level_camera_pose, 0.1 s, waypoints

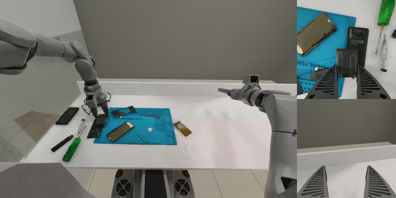R 510 405 639, 18 43 89, 98 0 -20, 119. L -296 534 547, 0 100 1, -99 0 -14, 59. Base. Camera 581, 0 59 81, 100 0 0
R628601410518543589598500480119 L426634387500600501401500486059 B500500500

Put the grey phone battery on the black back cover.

L418636387500600500400500492053
